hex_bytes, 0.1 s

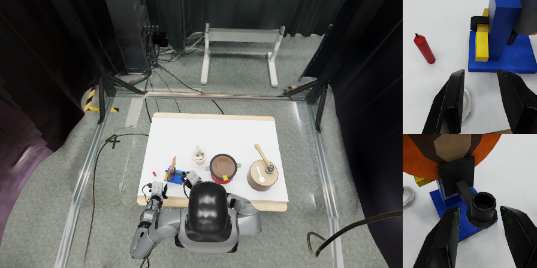R -90 1131 400, -69 36 62, 67 -1 75, 37. L -202 1142 356, 17 50 85, 98 -1 -19, 31. Camera 1224, 0 87 50, 100 0 0

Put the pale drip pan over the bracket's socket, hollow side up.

85383671880980480489777678478E7E77E481C416
